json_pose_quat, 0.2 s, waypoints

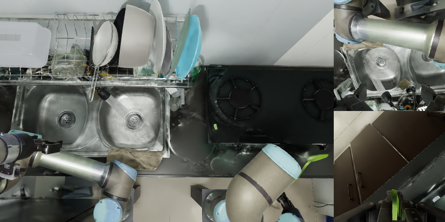R 69 -547 54, 64 -9 -76, 56 73 38, 10. L 265 411 458, 22 -17 -96, 21 97 -13, 87. Camera 179 29 1295, 23 -1 -97, 1 -100 2
{"right": {"position": [0.069, -0.547, 0.054], "rotation": [0.333, 0.354, 0.870, 0.085], "gripper": 0.010}, "left": {"position": [0.265, 0.411, 0.458], "rotation": [0.117, 0.096, 0.985, -0.077], "gripper": 0.087}}

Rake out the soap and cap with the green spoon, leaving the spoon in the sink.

{"right": {"position": [0.064, -0.567, 0.068], "rotation": [0.427, 0.248, 0.870, 0.004], "gripper": 0.000}}
